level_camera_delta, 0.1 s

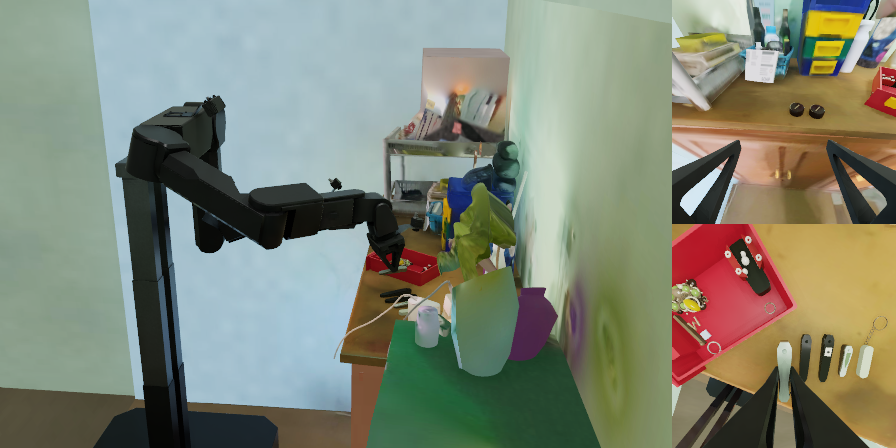R 144 698 1595, 26 96 6, 31 -2 -95, 13. L 51 720 2008, 93 35 -8, -8 -2 -100, 99. Camera 761, 0 34 94, 100 0 0

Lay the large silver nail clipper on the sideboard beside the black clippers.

R497522498499501501487 L500500500
